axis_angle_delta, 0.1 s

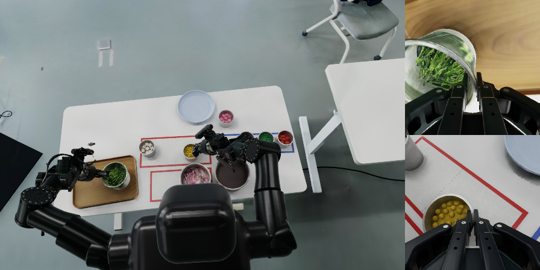R 460 -32 63, 38 44 -81, 64 -76 -11, 7. L 344 401 84, 18 -20 -96, 16 97 -18, 13. Camera -36 -47 1313, 40 -1 -91, -7 -100 -2

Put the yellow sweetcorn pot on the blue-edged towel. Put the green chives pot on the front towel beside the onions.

right position: -0.1 0.0 1.2; rotation: 0.46 0.89 0.02 0.1; gripper: 0.0
left position: -0.1 -0.1 1.2; rotation: -0.05 -0.03 -1.00 0.4; gripper: 0.0
